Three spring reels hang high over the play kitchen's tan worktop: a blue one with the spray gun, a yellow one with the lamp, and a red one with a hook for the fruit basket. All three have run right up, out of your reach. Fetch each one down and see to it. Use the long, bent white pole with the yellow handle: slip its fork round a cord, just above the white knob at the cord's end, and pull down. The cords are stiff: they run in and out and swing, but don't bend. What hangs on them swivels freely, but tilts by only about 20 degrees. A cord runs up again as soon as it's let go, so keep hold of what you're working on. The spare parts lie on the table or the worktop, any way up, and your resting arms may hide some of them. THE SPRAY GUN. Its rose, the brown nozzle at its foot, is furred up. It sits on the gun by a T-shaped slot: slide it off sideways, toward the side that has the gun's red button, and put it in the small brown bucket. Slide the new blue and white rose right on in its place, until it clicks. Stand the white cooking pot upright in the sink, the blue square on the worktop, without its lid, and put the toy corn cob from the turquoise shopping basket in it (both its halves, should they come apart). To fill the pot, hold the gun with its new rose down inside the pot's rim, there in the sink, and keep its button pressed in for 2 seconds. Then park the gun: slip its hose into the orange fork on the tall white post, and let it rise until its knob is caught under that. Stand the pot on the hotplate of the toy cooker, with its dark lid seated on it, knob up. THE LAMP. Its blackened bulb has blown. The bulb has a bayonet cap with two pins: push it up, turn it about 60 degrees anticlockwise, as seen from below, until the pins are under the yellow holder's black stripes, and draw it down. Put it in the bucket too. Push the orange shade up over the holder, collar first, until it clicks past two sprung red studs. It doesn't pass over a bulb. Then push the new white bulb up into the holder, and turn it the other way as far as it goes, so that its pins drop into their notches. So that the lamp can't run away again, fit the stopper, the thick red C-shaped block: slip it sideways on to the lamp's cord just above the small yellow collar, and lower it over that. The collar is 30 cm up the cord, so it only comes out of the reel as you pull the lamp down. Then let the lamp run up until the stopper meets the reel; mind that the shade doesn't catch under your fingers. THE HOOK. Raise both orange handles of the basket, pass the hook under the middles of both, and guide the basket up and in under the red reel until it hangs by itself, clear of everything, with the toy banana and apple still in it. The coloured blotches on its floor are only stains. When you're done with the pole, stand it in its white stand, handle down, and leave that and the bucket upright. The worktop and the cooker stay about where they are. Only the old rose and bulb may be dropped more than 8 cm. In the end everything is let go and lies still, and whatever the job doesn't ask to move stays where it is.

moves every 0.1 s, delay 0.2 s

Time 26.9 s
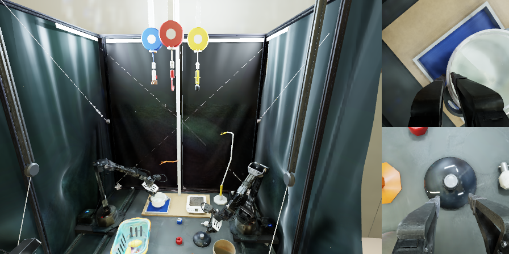C516 R525742479443580518529500596039 L424743561521594529581500442006

L500507500
L500509500
L500509500
L500508500
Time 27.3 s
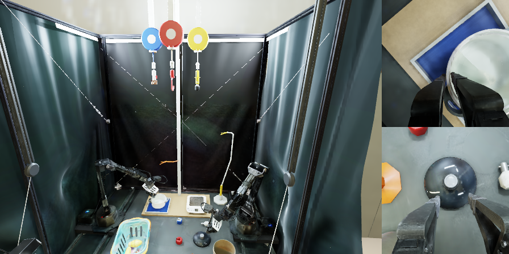C516 R525742479443580518529500596039 L425746561521594528581500441006

L500504500
hold
L500500499500500500521
L499500500500500500521
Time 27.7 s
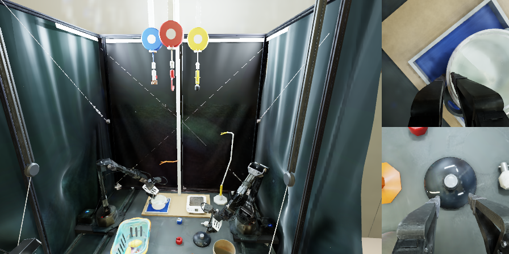C516 R525742479443580518529500596039 L425749561521594528581500441006

L499500500500500500516
hold
hold
hold
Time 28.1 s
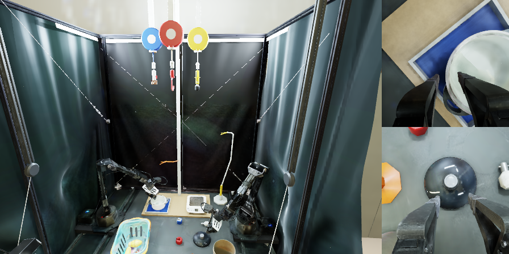C516 R525742479443580518529500596039 L425749561521594528581500441026

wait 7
L498486497
L496473494
L497463492
L499459492
L499452480500506499529
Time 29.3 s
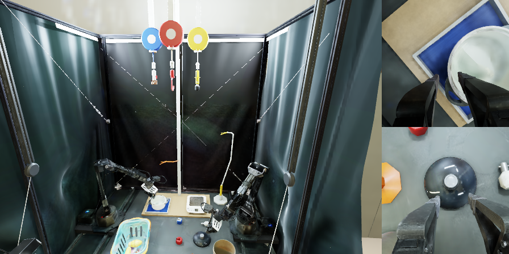C516 R525742479443580518529500596039 L422744560519594528582500442026

L498446469500511500529
L499449454499514501518
L498456445499515502500
L499467447499513502500
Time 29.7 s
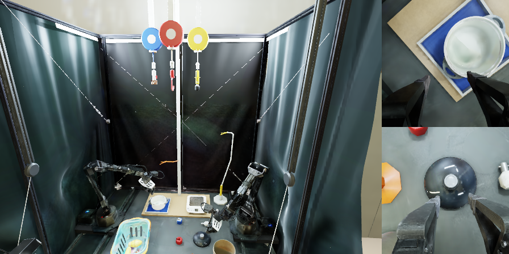C516 R525742479443580518529500596039 L419729553520594526578501438053

L500475453499511501500
L501480459499509501500
L502484471500507501500
L502486470500508501500
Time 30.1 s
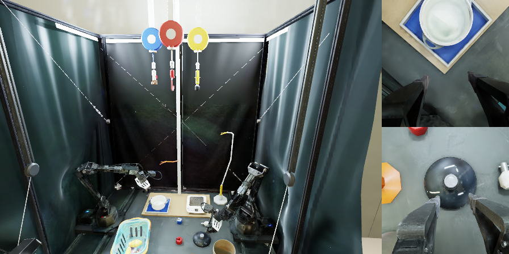C516 R525742479443580518529500596039 L416719535521596521569501427055

L501487466500508501500
L501486460500509501500
L502489469500508501500
L502490469500508501500
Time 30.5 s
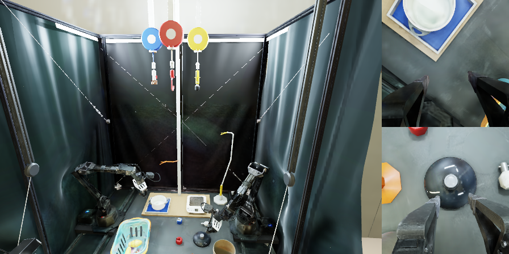C516 R525742479443580518529500596039 L415715524520596519563502422055

L502490466500507501500
L501490458499509501500
L502491467500508501500
L502493468500507501500
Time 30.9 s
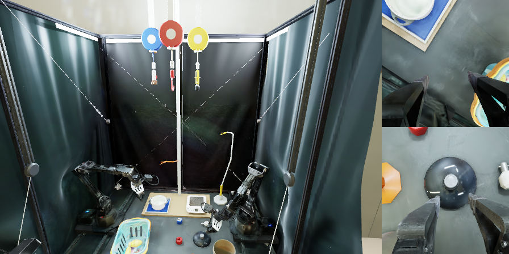C516 R525742479443580518529500596039 L413713513520597516556502417055

L502494464500507501500
L501494457499509501500
L502495466500508501500
L502497466500508501500
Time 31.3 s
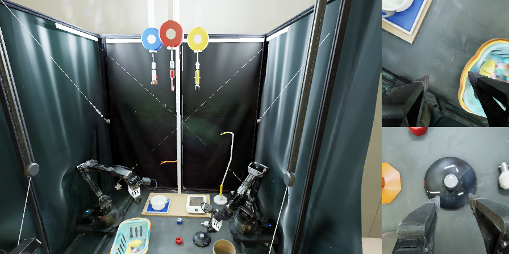C516 R525742479443580518529500596039 L412711501520597514550502413055

L502499463500508501500
L501500456499509502500
L502500466500507501500
L502503466500507501500
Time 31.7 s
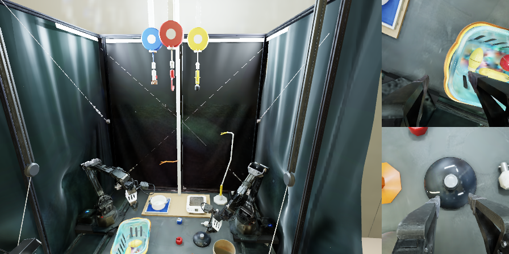C516 R525742479443580518529500596039 L411711489519598511542502409055

L503506463499508501500
L503508458499509501500
L502506466499507501500
L503510473499506501500
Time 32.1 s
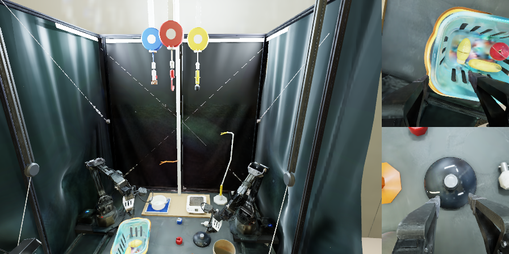C516 R525742479443580518529500596039 L411713478518598509535502406055

L504513480499505501500
L504514483499505500500
L501514486500505501500
L501512488500504501500
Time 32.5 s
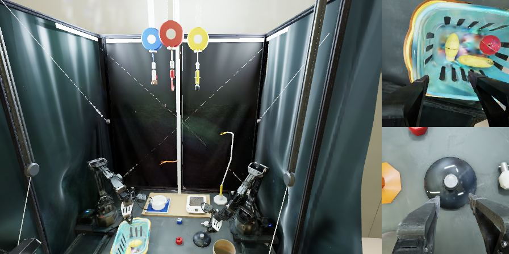C516 R525742479443580518529500596039 L411716470517598506529501404055

L500511491501503501500
L500510492501503501500
L500509492501504501500
L499509492501504501500
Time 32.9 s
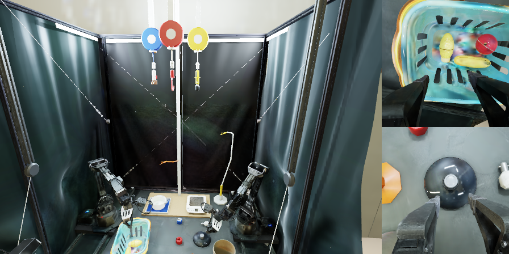C516 R525742479443580518529500596039 L412720467517598505526500404055

L499509492500504501500
L499507494500503501500
L499504495
L499503497
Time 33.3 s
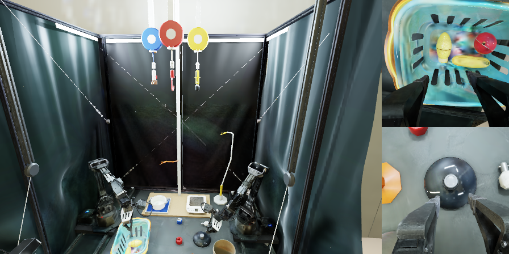C516 R525742479443580518529500596039 L412722465517598504524500403055

L499502498
L499502498
L499502497
L499502498
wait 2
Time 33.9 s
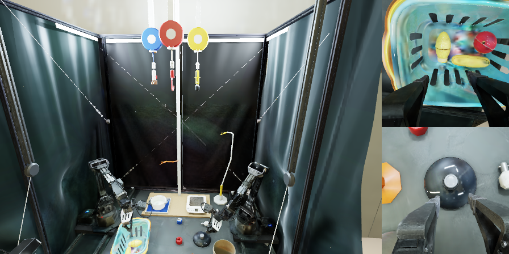C516 R525742479443580518529500596039 L412723465516599504523501403055

hold
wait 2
L501514500503503500500
L501529500506505501500
L501527499505505501500
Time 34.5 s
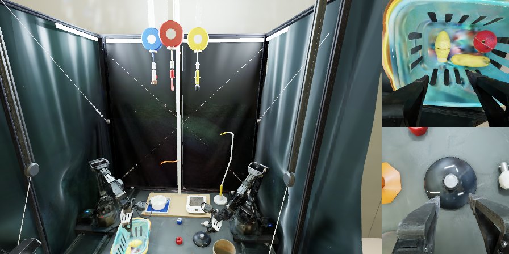C516 R525742479443580518529500596039 L411724464516599505522501403055

L502530500504505501500
L503535502504505501500
L502529502504503501500
L503530503502502501500
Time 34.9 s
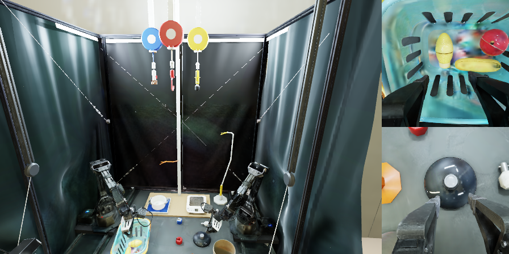C516 R525742479443580518529500596039 L412734464515598510516507402055

L504531503
L504528504
L505524506
L505521506
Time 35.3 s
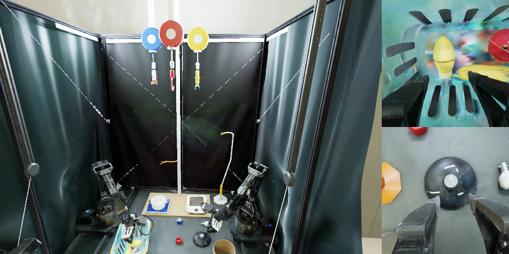C516 R525742479443580518529500596039 L412745464515598512512510401055

L504519506
L503515505
L503512506
L503510505
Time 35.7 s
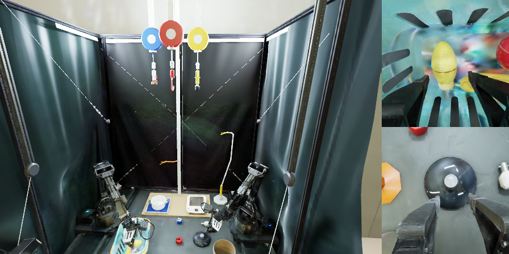C516 R525742479443580518529500596039 L414752465515598512511510401055

L503509505
L503508504
L502508505
L502508505
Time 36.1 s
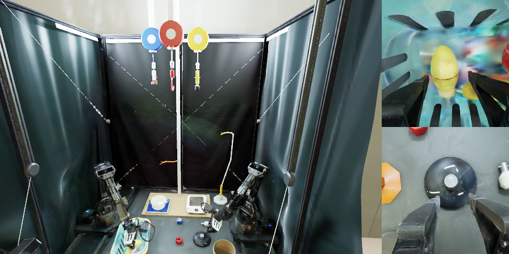C516 R525742479443580518529500596039 L414756465515598512510510401055

L502505504
L502502504500497499500
L501500504500497499495
L500500504500497500495
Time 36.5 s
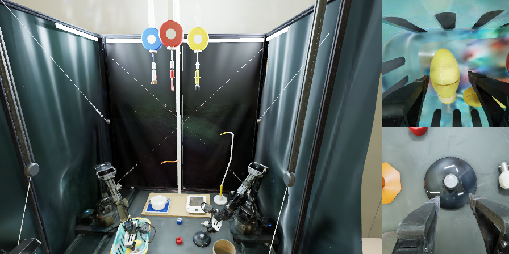C516 R525742479443580518529500596039 L415758466515598512511510401055

L500500503500498500490
L500500503500498500490
L500500503500498500490
L501499502500498500490
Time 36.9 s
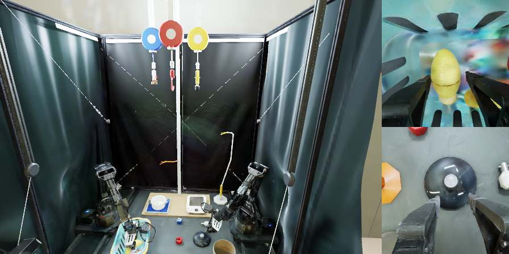C516 R525742479443580518529500596039 L415758466515598512511510401046

L500499501500499500490
L500499501500500500490
L501499500500500500495
L500499500500500500495
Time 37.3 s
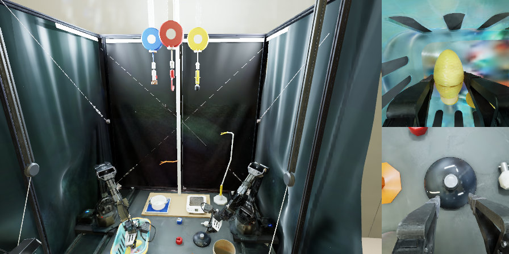C516 R525742479443580518529500596039 L415758467515598512513511401038

L501499500500500500495
L501499499499500500505
hold
hold
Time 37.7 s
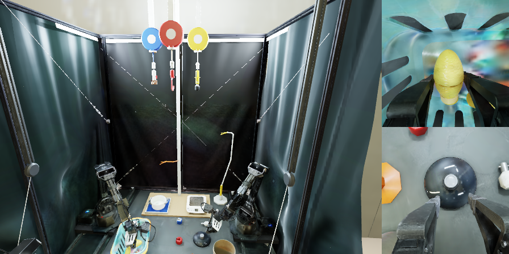C516 R525742479443580518529500596039 L415758467515598513513511401038

hold
hold
R491491514498506504508 L500482500
R482480528495512508508 L500465500
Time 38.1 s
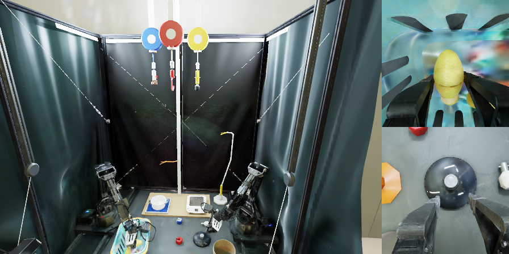C516 R525742479443580518529500596039 L415758467514598512513510401038

R478477537495514510505 L501458499
R479479538496512510500 L502461498
R480481535497509510500 L502465498
R487488522498505507500 L501477498
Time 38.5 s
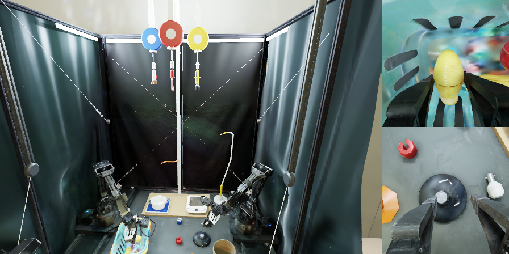C516 R520737488439576522541507591047 L414748467514598512513510401038

R488494524500501506500 L502477498
R487498529502497505500 L502473498
R485500539503498506500 L502467498
R491509540503495504500 L502462498
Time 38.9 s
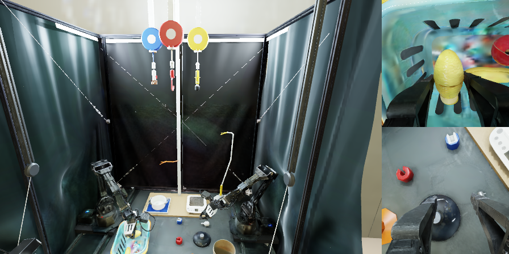C516 R515732498433571524544512589047 L414739467514598512513510401038

R497518537504490502500 L502460498
R501519529502490500500 L503466498
R507518526500493501500 L504467506
R511518524499492501500 L505465514
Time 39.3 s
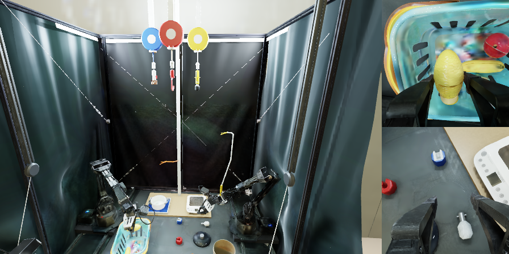C516 R512735512428566523537508593047 L415727467514598512513510401038

R515519528499494501500 L506463519
R518514530499498502500 L508471526499499499500
R521508531498502504500 L509478533
R522505533498504505500 L510482538498499499500
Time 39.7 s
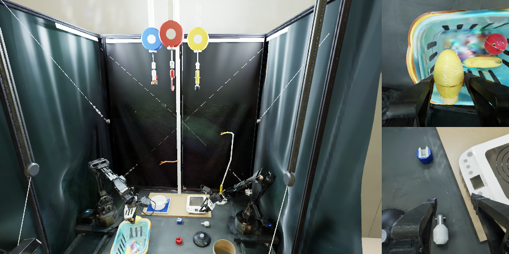C516 R516740522425564517529507596047 L416716472514598512512510401038

R516505521498503504500 L507488525
R516501520499505504500 L508492525
R518499523500507504500 L508494528
R524497532501510505500 L510494538499499499500
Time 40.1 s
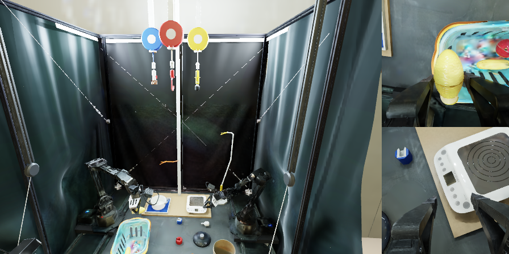C516 R523741533423560520531508595047 L419711483515598510513509401038

R517499522500508504500 L508496527
R518497521501509503500 L507500527
R521496522501509503500 L507502530499500500500
R527494530502512504500 L508503539
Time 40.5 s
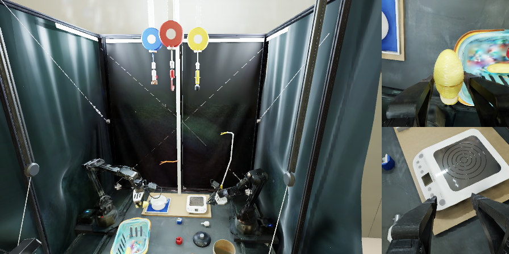C516 R530740543423556529540507591047 L422709494516598509513507401038

R519495521502509504500 L506503529499499501500
R519495519502509503500 L506504528
R523494521503511503500 L508506531498500500500
R531493527503514503500 L509508538
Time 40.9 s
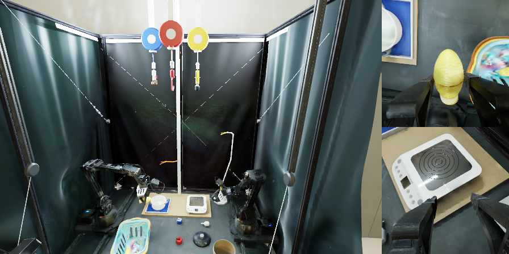C516 R537738551425553540549505587047 L424709505516598508513506401038

R522495518502510502500 L508507528
R522494517503510502500 L507509527
R525492519504511501500 L510509530
R533490524504514502500 L510511538498499501500
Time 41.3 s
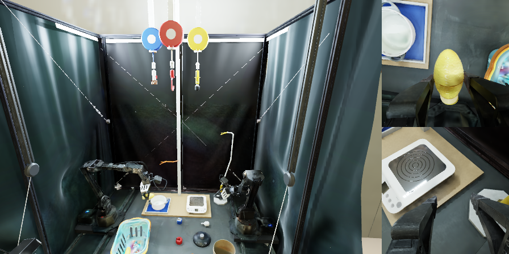C516 R546736558430550551560502580047 L426711516516598507513505401038

R524492517503510502500 L509507528
R524491516504510501500 L509509527
R528490518505511501500 L511511530
R536488523506514500500 L512513538499500499500
